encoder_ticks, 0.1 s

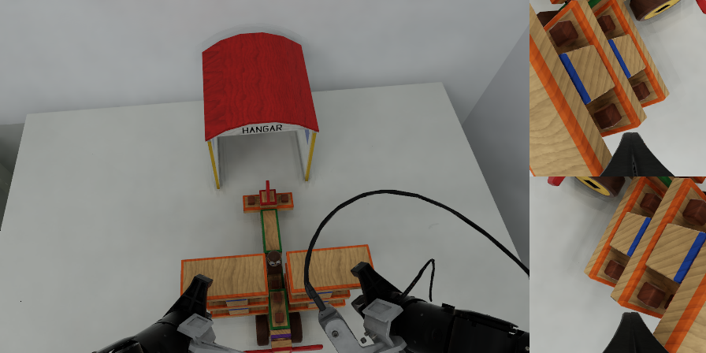R joints 60 57 -39 -19 51 -52, 161 -119 166, 43 24 -87, 74 46 49, 0. L joints -64 61 -38 22 48 48, 168 111 168, 43 -24 -87, -75 45 -49, 0. Camera 31 36 772, 50 -6 -86, -11 -99 0
2727,2702,1601,1832,2629,1453,0,1322,2746,1615,2300,2598,2589,0

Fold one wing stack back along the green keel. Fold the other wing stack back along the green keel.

2629,2716,1588,1896,2590,1335,0,1410,2757,1604,2253,2561,2699,0
